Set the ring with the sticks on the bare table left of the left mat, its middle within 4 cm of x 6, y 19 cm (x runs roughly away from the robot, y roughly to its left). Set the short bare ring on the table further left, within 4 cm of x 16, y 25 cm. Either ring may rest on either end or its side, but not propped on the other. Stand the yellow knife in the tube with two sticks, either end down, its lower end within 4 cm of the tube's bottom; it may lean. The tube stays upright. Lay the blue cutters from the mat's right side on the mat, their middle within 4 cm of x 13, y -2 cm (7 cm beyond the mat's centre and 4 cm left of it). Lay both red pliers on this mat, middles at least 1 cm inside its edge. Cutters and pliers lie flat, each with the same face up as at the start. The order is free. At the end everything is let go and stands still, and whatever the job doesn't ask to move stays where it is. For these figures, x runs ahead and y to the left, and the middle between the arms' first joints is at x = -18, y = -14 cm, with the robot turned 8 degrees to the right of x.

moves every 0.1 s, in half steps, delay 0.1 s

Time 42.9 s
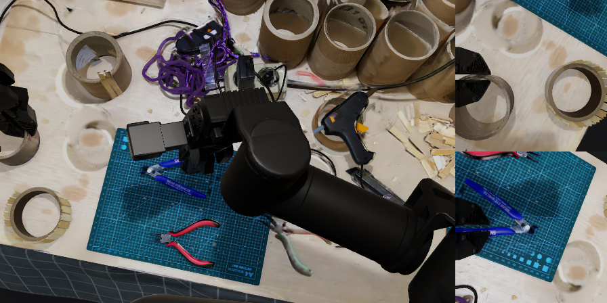C578 R485708291470595493477500597009e570642242 L418702302505599484405499469008e383608250

R496510501 L501508498
R496512501 L501508498
R496514499 L501506498
R498508499e502492510 L501506496
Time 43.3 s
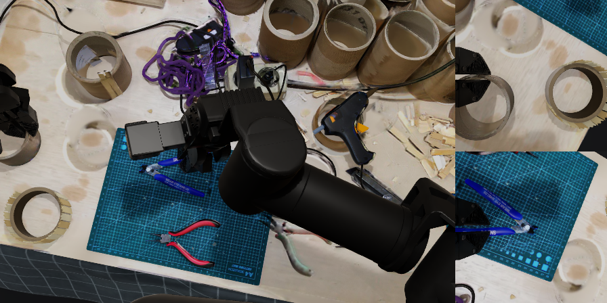C578 R485710292470595493477500597009e569642243 L418702302505599484405499469008e383608250

R500502498500498500518e507490513 L501504498500500498520
R505498505501498498518 L501502496500500498520
R502498501500500500515 L499502496500500500516
R502500500500500500506 L499502496500500500506
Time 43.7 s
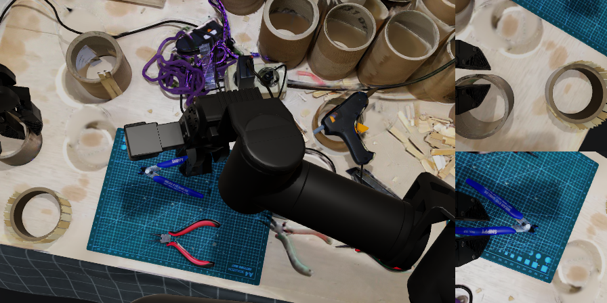C578 R484710291470595493476500597023e569641244 L418703302505599484405500469024e383608250

hold
hold
hold
R508486498 L500478502
R516474496 L503458503
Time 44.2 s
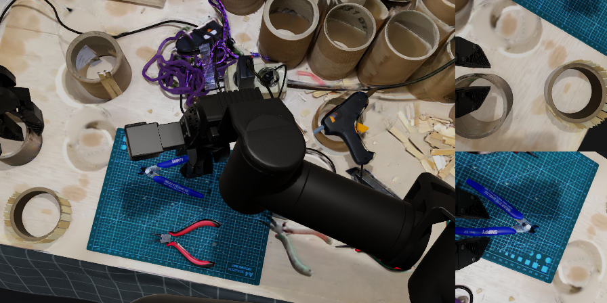C578 R485710291470595493476500597026e570641244 L418702302506598483405500469027e383608250

R531474490500506498500 L526450504500496498500
R545478483500510498500 L548454500497494495500
R549486475500512498500 L562468493494494493500
R551490473500512498500 L566478492497492495500
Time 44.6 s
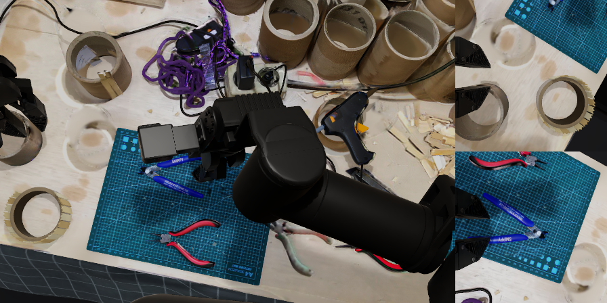C578 R492705289471595494481500598026e576641242 L424693301508598481406501466027e382605249

R550494469500512498500 L573488488496492493500
R552496470500512498500 L574496483494492493500
R552498468500512498500 L574500482492492494500
R552498470500514498500 L576502481494492493500
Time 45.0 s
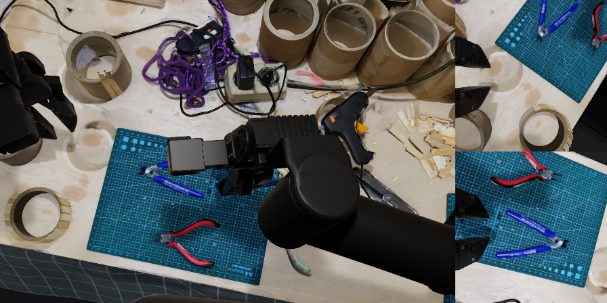C578 R503704283472596497490500600026e585641236 L439691299513597479409504459027e383607250

R550498469498512499500 L574502483494492493500
R550498471500512498500 L573502480494492493500
R552498470500514498500 L574502482494492493500
R552500468500512498500 L576502483494494493500e524542504
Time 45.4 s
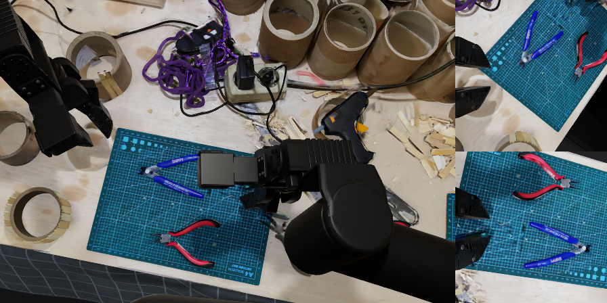C578 R513703277473596499499501600026e592641230 L453691297519595477412506452027e386613251

R552500470500512498500 L577502485494492493500e528544503
R552500470500514498500 L575502485494492491500
R552498470500514498500 L573502488494492493500
R550498469499512496500 L573502488494492493500
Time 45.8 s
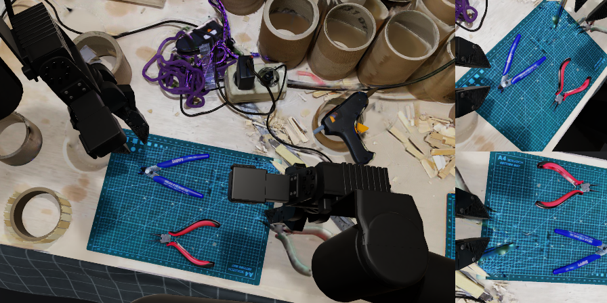C578 R524703271475597502509501600026e600640222 L468692294525593474416507447027e391621252

R552500470499512496500 L576500489494492493500
R552500470500512498500e522498439 L574500492494492493500
R552500470498514499505e520498433 L577500493496492493500
R551502465496514499505 L575500494496492493500
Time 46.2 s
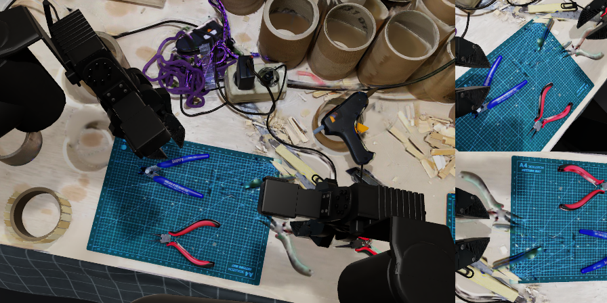C578 R535703266477597504517500598027e606638212 L483692292531591472420509441027e398628254

R552500468500514498500 L577500493494492493500
R552500468500514498500 L575500496494492493500
R551500467498512499500 L574500498494492493500e540520519
R554500468499512496500 L574500498494492493500e540518519
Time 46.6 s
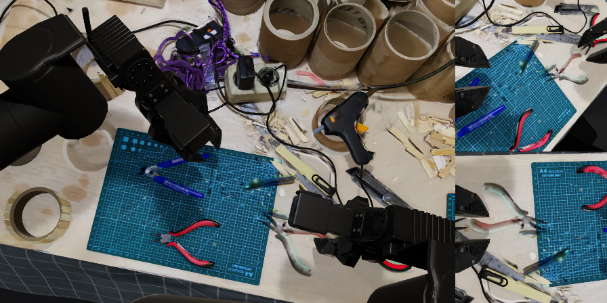C578 R545702260479598505527501596031e610635201 L498693291537588471425510435027e407634256

R554500468499514496500e510484432 L574500498495492495500
R551500467498514499500e506484426 L574502498497492495500
R553504464498514499500 L576502498496492493500
R556502467500514498500 L574504498494492493500
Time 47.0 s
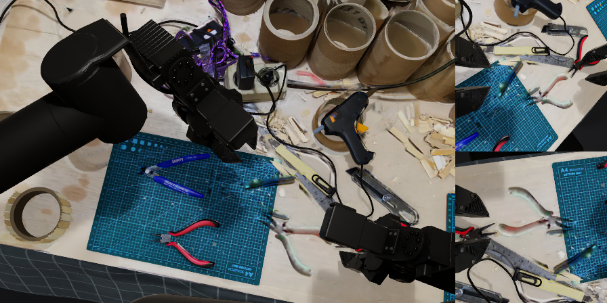C578 R556702254481598507536500593031e613631188 L513693291542586470429510430027e416638259

R550502469498512499500 L568508500495492495500
R543504473497510497500 L558510500495492495500
R532504482500508498500 L545508497497494497500
R525504484500506498500e490492459 L534510498497496497500
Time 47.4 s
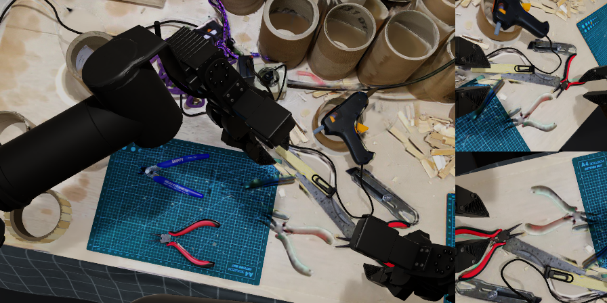C578 R565703249483598508543500590031e615626178 L525695291547583470434510426027e425642260

R523504486e487496464 L529512499
R515508486498504500500 L522514499498498499500
R514506490 L520510499500496498500
R511504493500504500500 L514506499
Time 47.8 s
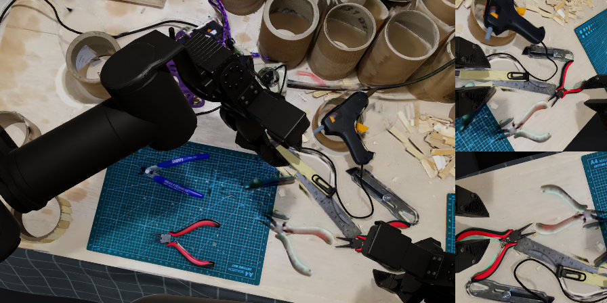C578 R569703247484598508545500589031e613624172 L531697291549582470436510424027e428643260

R509506496 L507508496
R505508495500504500500 L506512499498500499500
R507510496 L504514499
R507510496 L503512497498498499500
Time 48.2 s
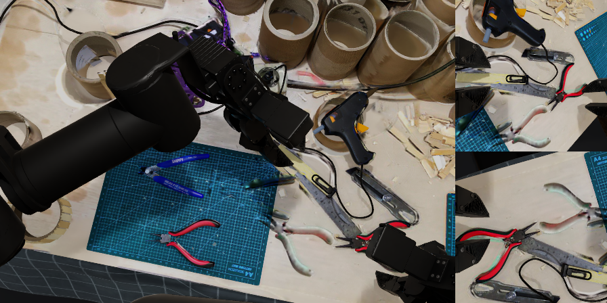C578 R570704246484598509547499588031e613624170 L532699291550581470437511423027e430644260

R507508496498502499500 L505510497
R503506497e491508496 L505506497
Re490508494 L503502497
L503500497
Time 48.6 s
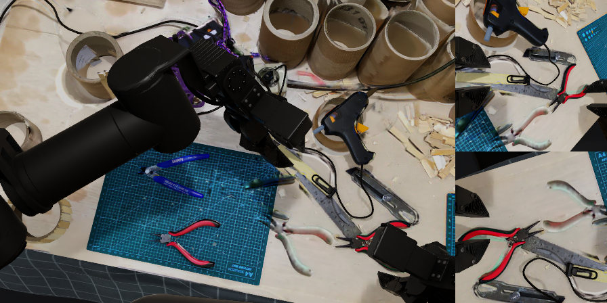C578 R571705246485599508548500588031e612624169 L532701291551581470438510422027e430644259

L503500497
hold
hold
hold
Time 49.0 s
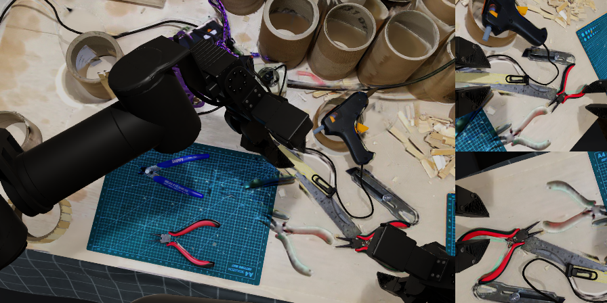C578 R571706246485599508548500588031e611625169 L533701290551581470438510423027e430644259

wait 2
R500504502 L503506497500502500500
R500508502 L507510494500506500500
R500510502 L509512494500506500500
R499510504 L510512498500504500500
R499510504 L508512498500504500500
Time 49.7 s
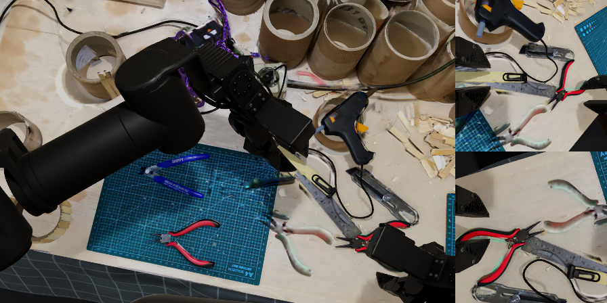C578 R571707246485599508548500588031e611625169 L534703289550580468435510425027e432645260

R499508504 L508512498
R499508502502498500500 L508512498500502500500
R499510502 L509512496
R498512499 L508512498
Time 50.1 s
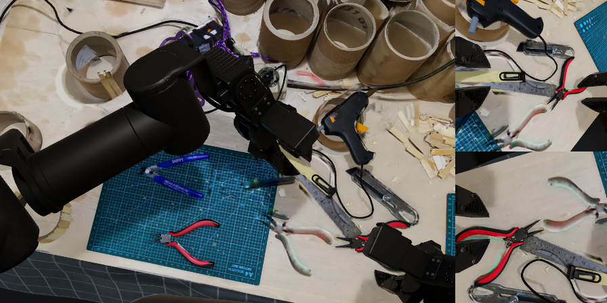C578 R571709246485599509547499588031e610626169 L536706288549580466434510426027e434645260

R498512500 L508512498
R497510503500500500492 L507514496
R497508503500500500492 L507514496
R499504504500500500494 L503508497
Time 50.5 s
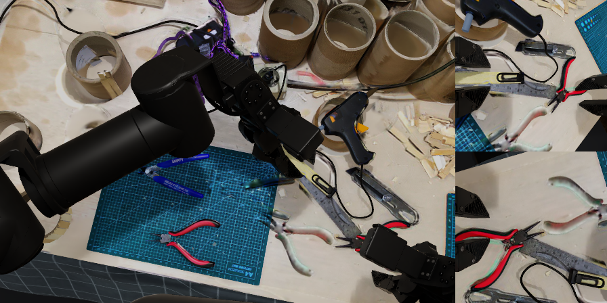C578 R570711246485599508547500588027e609627169 L538708287549580466433510426027e435645260

R501502504500500500485 L500504500502500500491
R500500502500500500486 L500500500502500500491
R500498500500500500480 L498500499500500502475
R500498502500500500486 L496500501500500502479
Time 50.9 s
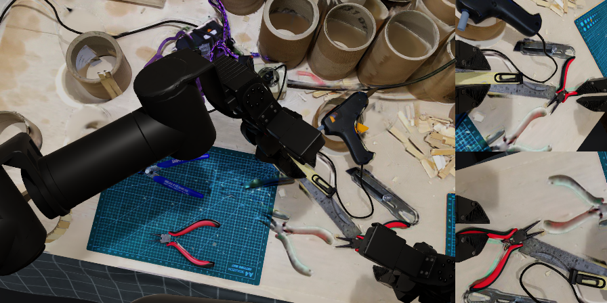C578 R570712246485599508547500588012e609627169 L538709287550580467433511426019e436646259

R500494502500500500489 L496496501500500502484
R500488502500500500490 L496492501500500500484
R499482502502500500490 L498484500500500500484
R501478504 L498480500e490492511
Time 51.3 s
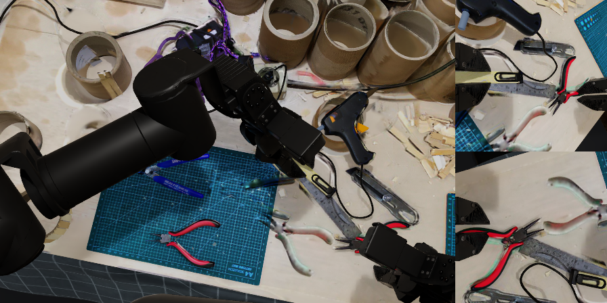C578 R570711246485599508547500588011e610627169 L538708286549581467433510426017e435645259

R500486500 L500486502e492492510
R502494501 L499494504
hold
hold
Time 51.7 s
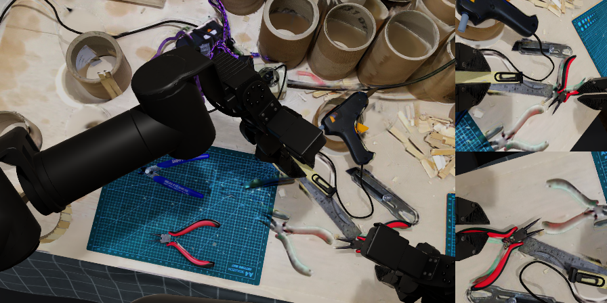C578 R570709246485599508547500588011e611626169 L538706286549581467433510426017e434644261

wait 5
R500488500500492500490 L490482502502502501490
R500476500500484500490 L479466505505502505490
R495466503500476500490 L464460513511502510490
R491462504500474500490 L452458514516502513490
R482464509500472500490 L446458514516504513490
